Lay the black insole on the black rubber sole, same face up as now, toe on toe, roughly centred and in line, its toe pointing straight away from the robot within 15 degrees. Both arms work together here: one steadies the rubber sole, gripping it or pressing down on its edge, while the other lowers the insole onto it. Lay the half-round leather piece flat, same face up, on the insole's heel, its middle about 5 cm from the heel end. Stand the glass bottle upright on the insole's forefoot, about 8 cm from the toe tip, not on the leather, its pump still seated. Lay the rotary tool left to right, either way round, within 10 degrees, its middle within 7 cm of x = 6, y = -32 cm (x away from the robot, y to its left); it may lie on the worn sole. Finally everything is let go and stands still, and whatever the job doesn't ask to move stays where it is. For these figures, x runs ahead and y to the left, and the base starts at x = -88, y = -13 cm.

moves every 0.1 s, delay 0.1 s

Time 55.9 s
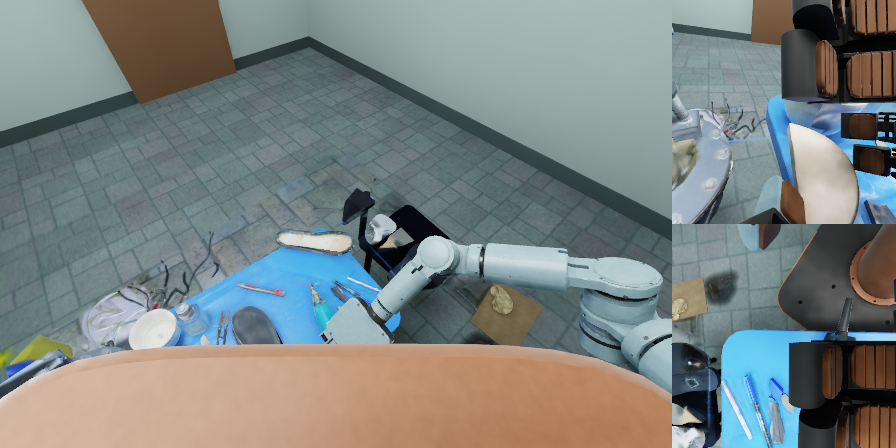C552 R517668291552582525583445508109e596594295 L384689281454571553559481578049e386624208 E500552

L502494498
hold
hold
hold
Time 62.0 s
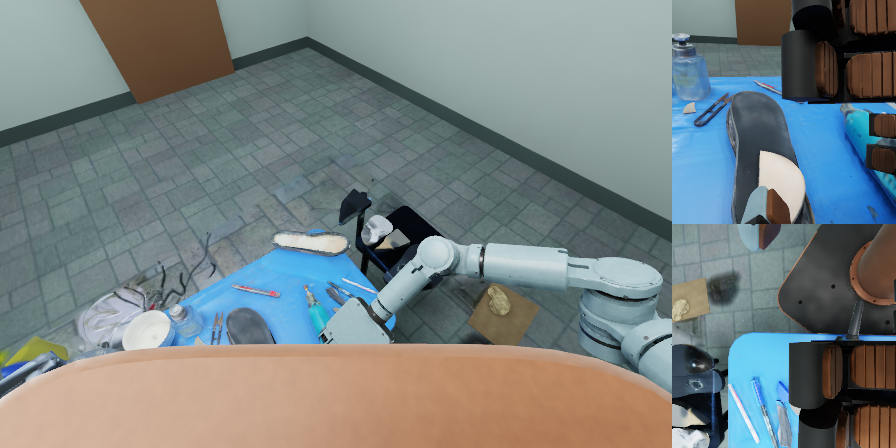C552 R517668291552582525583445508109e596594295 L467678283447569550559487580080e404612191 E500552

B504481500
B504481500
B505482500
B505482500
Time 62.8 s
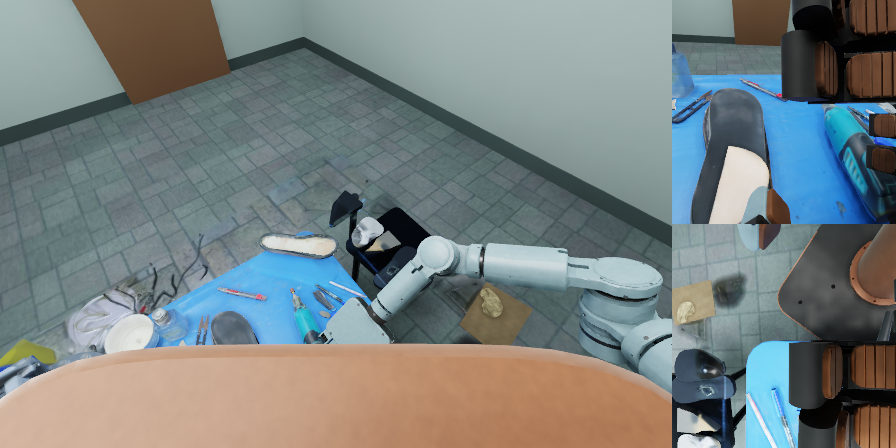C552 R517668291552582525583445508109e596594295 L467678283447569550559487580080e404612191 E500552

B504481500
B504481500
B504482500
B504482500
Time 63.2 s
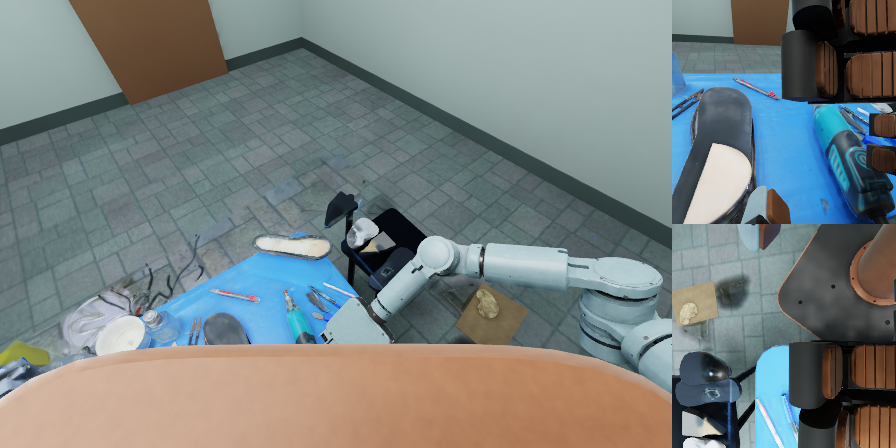C552 R517668291552582525583445508109e596594295 L467678283447569550559487580080e404612191 E500552

B505482500
B505481500
B505481500
B504481500
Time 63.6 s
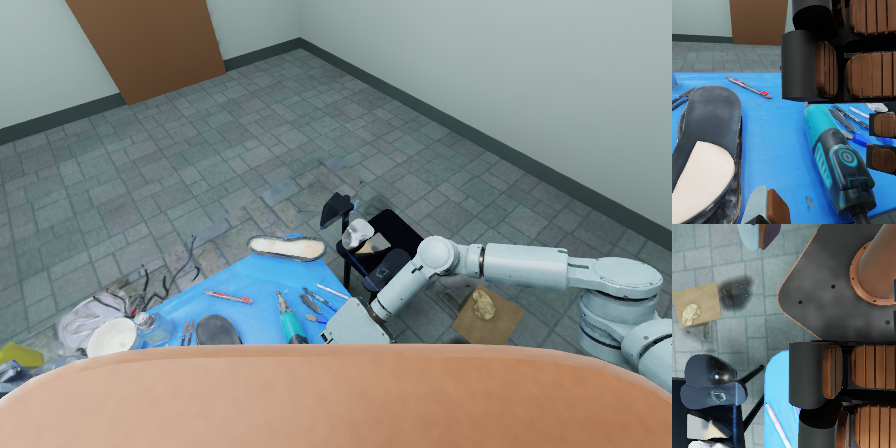C552 R517668291552582525583445508109e596594295 L467678283447569550559487580080e404612191 E500552

B504481500
B504482500
B504482500
B504482500
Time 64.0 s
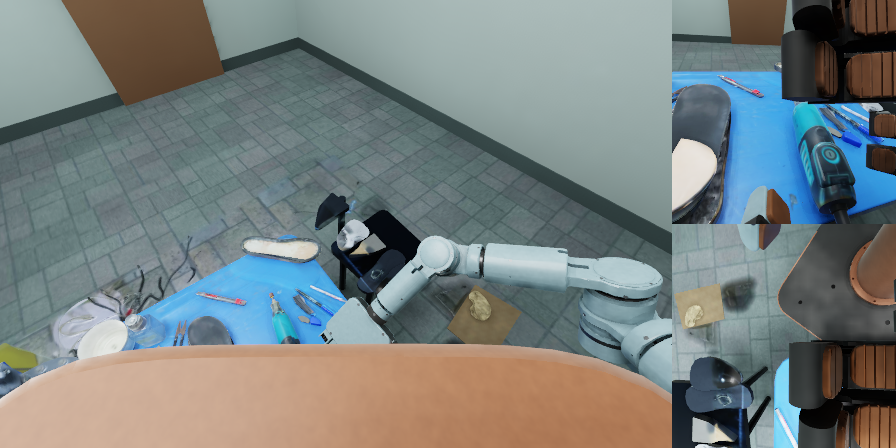C552 R517668291552582525583445508109e596594295 L467678283447569550559487580080e404612191 E500552

B504482500
B504481500
B505481500
B505481500
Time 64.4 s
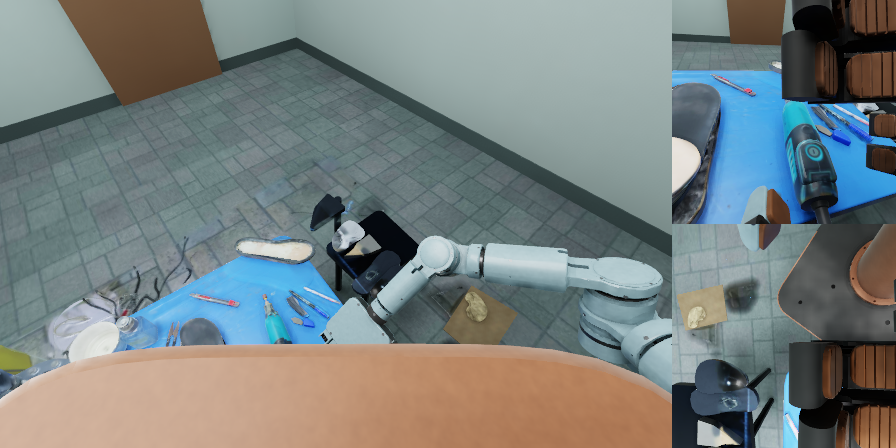C552 R517668291552582525583445508109e596594295 L467678283447569550559487580080e404612191 E500552

B505481500
B504481500
B504482500
B504482500
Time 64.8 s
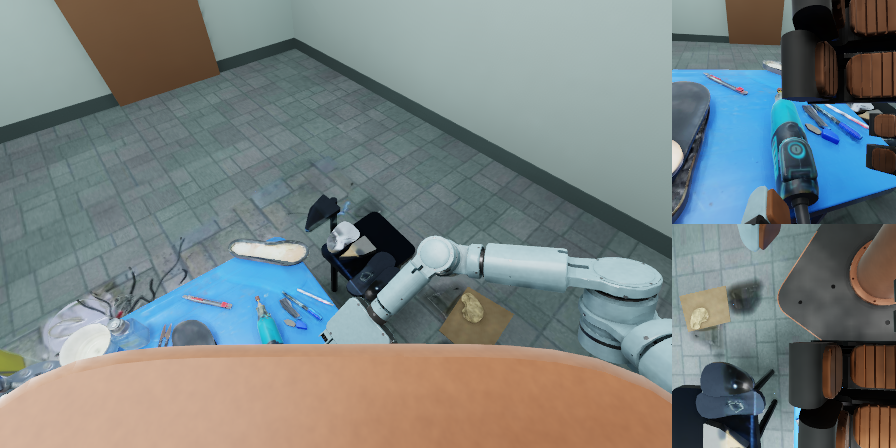C552 R517668291552582525583445508109e595594295 L467678283447569550559487580080e404612191 E500552

B504482500
B504482500
B504481500
B504481500
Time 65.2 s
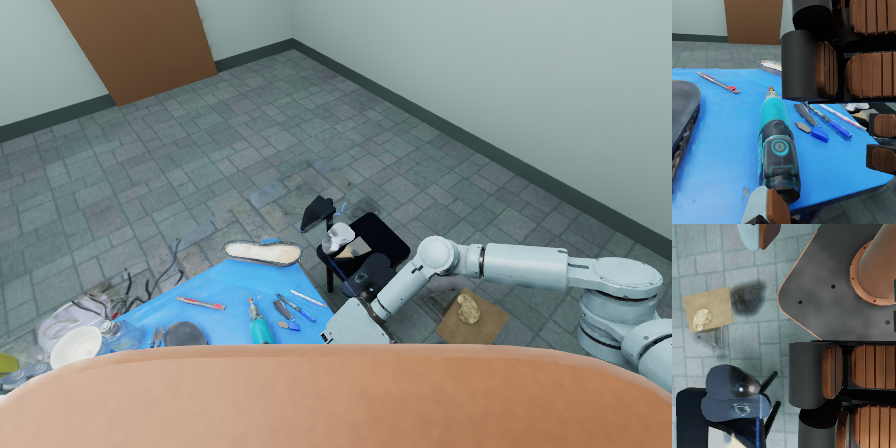C552 R517668291552582525583445508109e596594295 L467678283447569550559487580080e404612191 E500552

B504481500
B505481500
B505482500
B505482500
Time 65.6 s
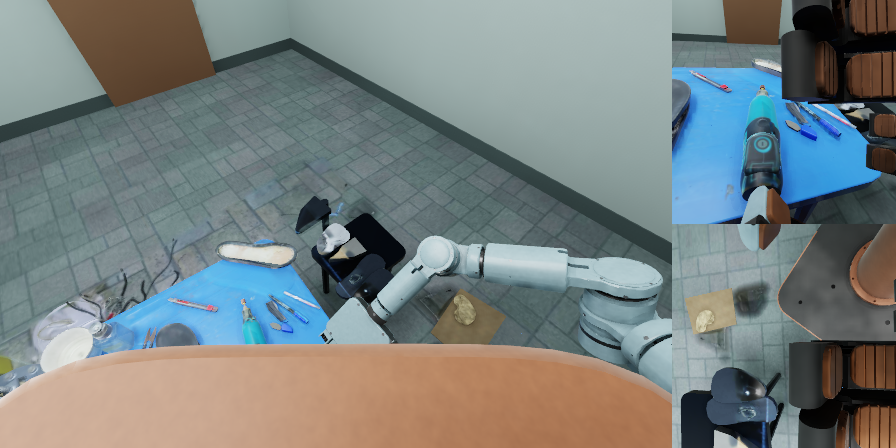C552 R517668291552582525583445508109e596594295 L467678283447569550559487580080e404612191 E500552

B504482500
B504481500
B504481500
B504481500
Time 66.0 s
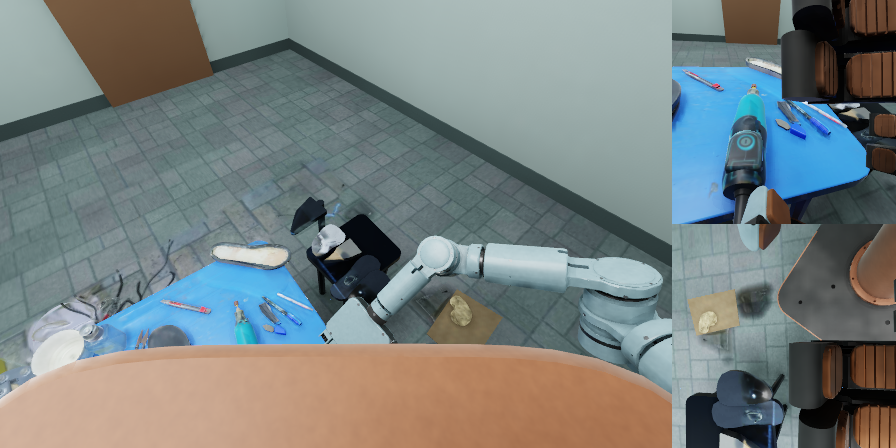C552 R517668291552582525583445508109e595594295 L467678283447569550559487580080e404612191 E500552

B503486500
B502491500
hold
hold
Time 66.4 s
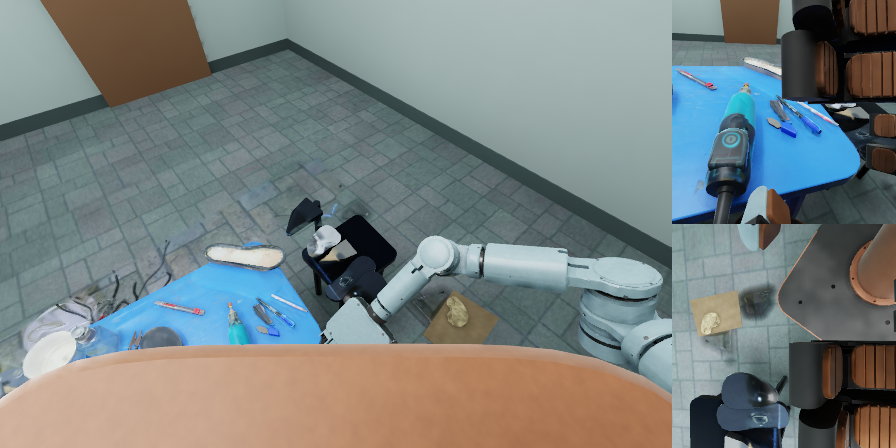C552 R517668291552582525583445508109e595594295 L467678283447569550559487580080e404612191 E500552

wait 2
L499499504e501501501
L497495513503499499500e503503503
L494490523506499498500e504506507
L493487531507500497500e506509511
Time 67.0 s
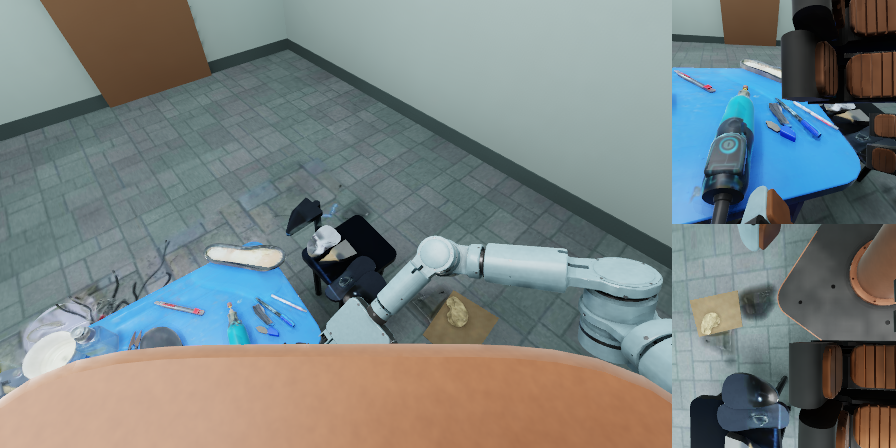C552 R517668291552582525583445508109e596594295 L466676287448568552559484579080e405613193 E500552

L491483538510501497500e507512515
L490481541510503496500e508513519
L490482539509505497500e509514522
L490484537508507499500e510514525
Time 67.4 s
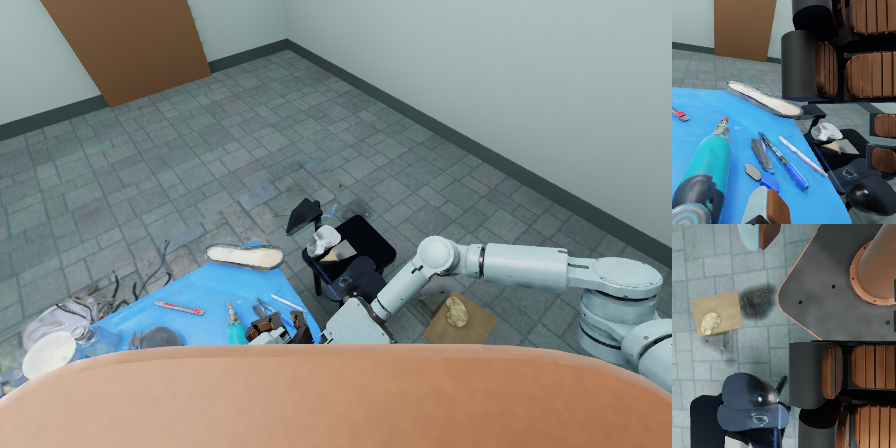C552 R517668291552582525583445508109e596594295 L462668304455563563561469573080e408618201 E500552

L490489532505509499500e510514528
L489495526501510501500e509514530
L487503520497511503500e509512531
L483510514493511503500e508511533
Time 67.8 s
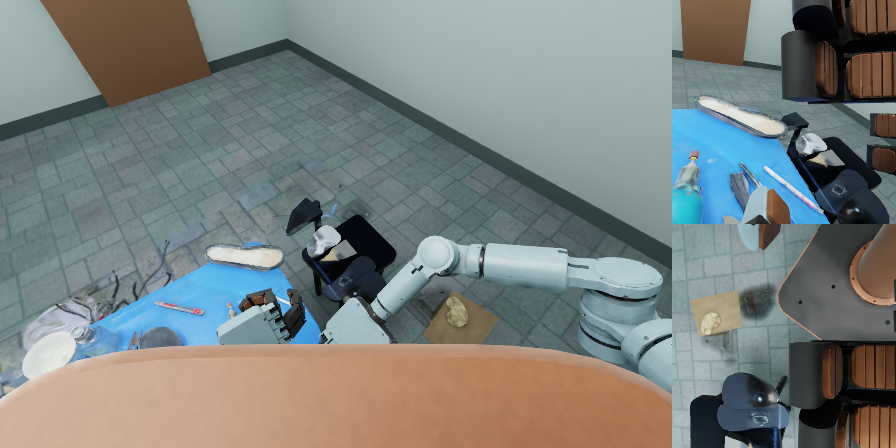C552 R517668291552582525583445508109e596594295 L458666315466563570572469562081e412624213 E500552

L479516507488509504500e507509532
L476518501485508505500e507507531
L474519495482506504500e506506531
L474519490480504503500e505504529
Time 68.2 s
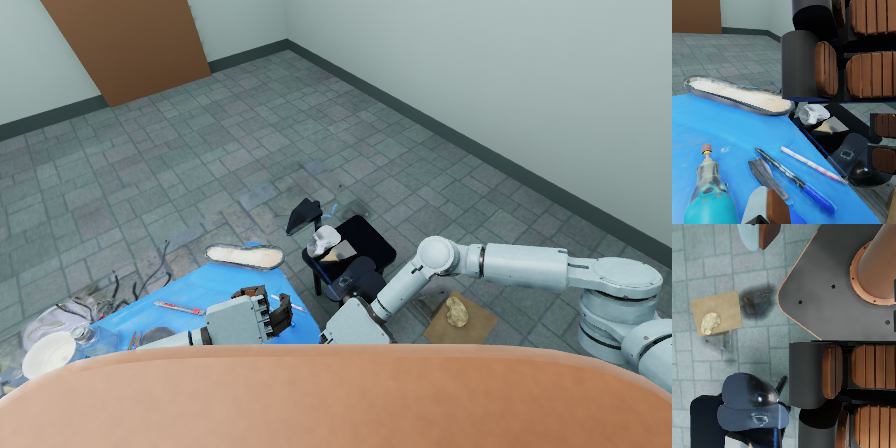C552 R517668291552582525583445508109e596594295 L449674314471577557581488557081e416627227 E500552

L474516486479503502500e504503527
L477511484480501501500e504501524
L481508484482500501500e504500519
L485505486485499500500e502500516
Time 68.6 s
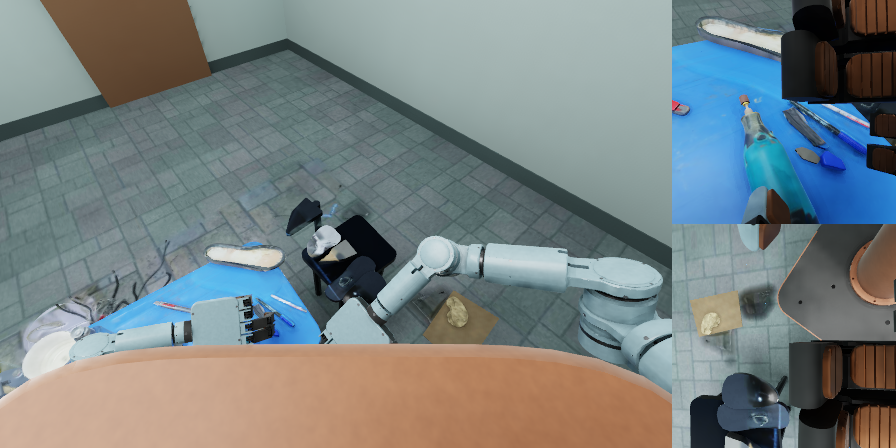C552 R517668291552582525583445508109e596594295 L439680306471591530583508555081e417628237 E500552

L489502490489499500500e501500511
L494501494494500500500e501500506
L498500498e501500502
hold
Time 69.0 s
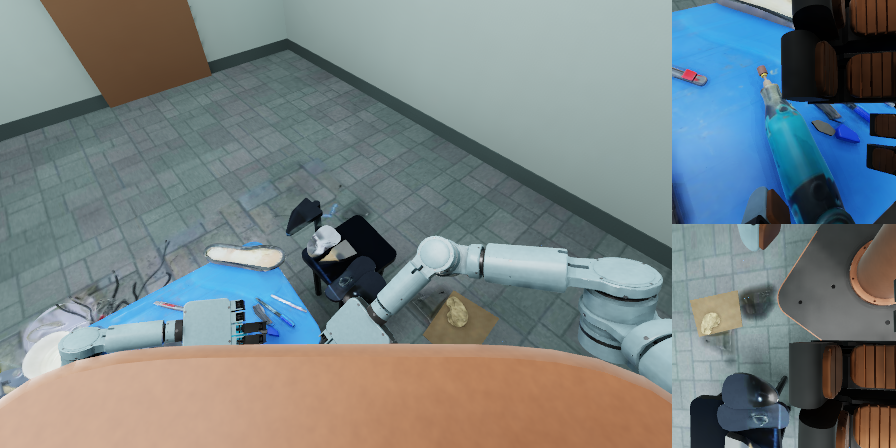C552 R517668291552582525583445508109e596594295 L436681303471594520583514555081e418628241 E500552

hold
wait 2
L500505501e499500501
L500517501e496501502
L500529500500501500500e492502504
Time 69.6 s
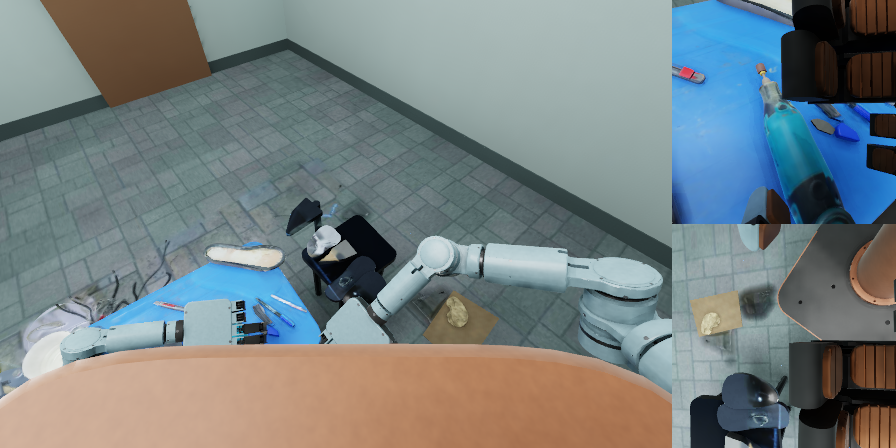C552 R517668291552582525583445508109e596594295 L436684303471594520583514555081e417628241 E500552

L501535497499502500500e489502506
L501531496499502500500e489502505
L501521496e493501504
L500508497e498501502
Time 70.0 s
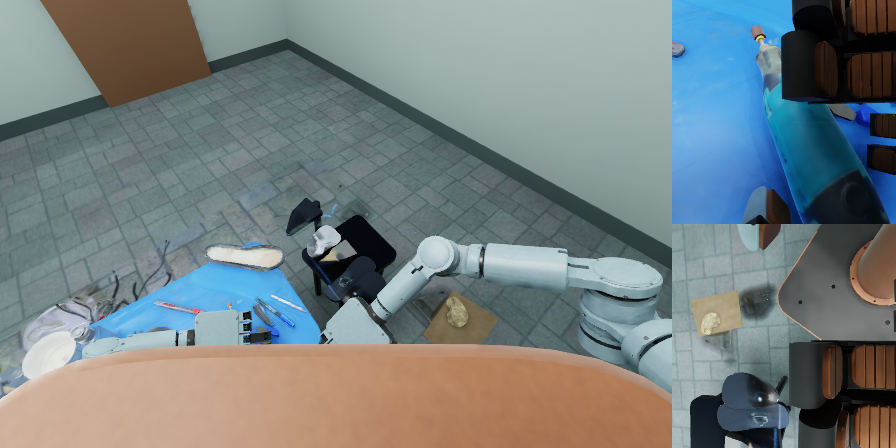C552 R517668291552582525583445508109e596594295 L436696302472594520584514552081e414629243 E500552

hold
hold
hold
hold
L500501500500501500460
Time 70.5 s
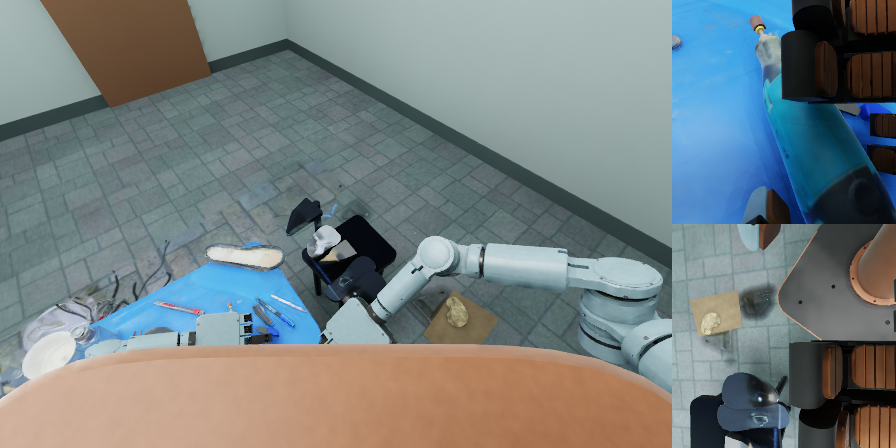C552 R517668291552582525583445508109e596594295 L436697302471594520584514552081e413629243 E500552

L500501500500501500460
L500500500500500500460
L500500501500500500460
L500500500500500500460
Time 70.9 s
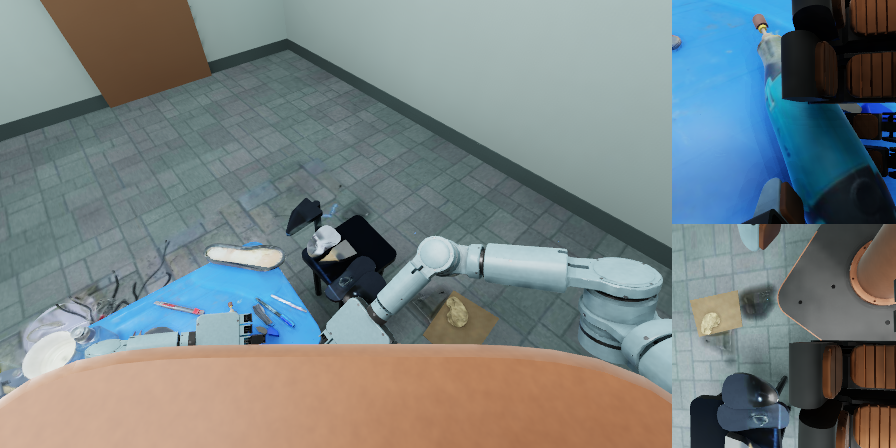C552 R517668291552582525583445508109e596594295 L436697302471594520584515552051e413629243 E500552

L500500500500500500460
L500496500
L500490500
L500488500
L500487500
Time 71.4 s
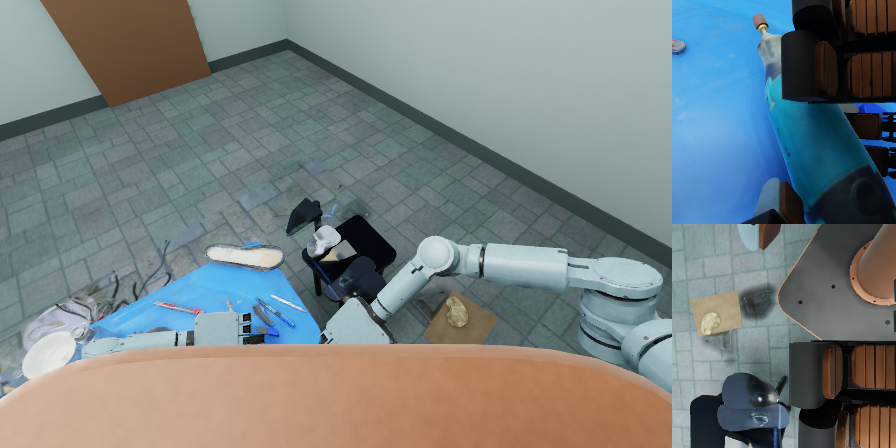C552 R517668291552582525583445508109e596594295 L436694301471594520584515552051e414629242 E500552

L500486501
L500487501
L500487500
L501486500
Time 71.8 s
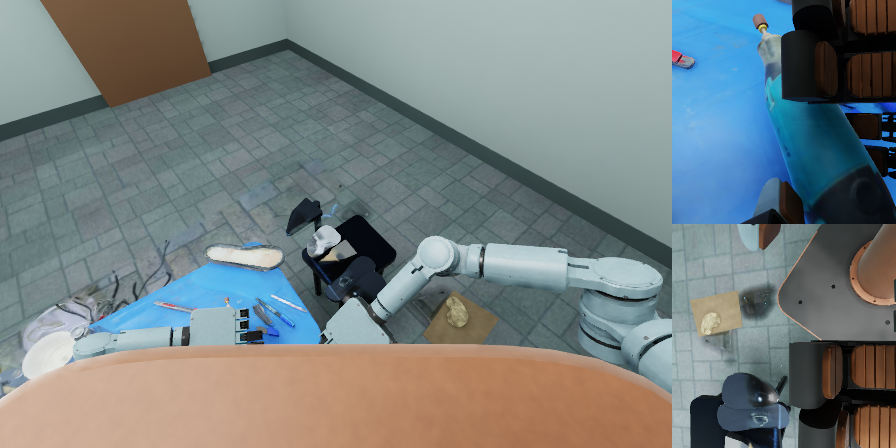C552 R517668291552582525583445508109e596594295 L436688302471594520584515552051e415629241 E500552

L501487500
L500490500
L500495501
L500499501
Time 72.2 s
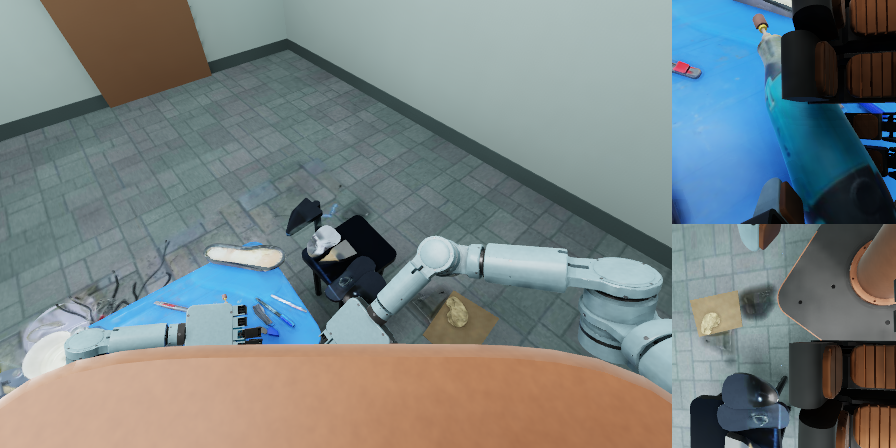C552 R517668291552582525583445508109e596594295 L436684302471594520584515552051e417629241 E500552

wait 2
L500500501e500500500
L500501504500499501490e500500499
L499503507501497502490e499500498
L499503511501496502490e499500498
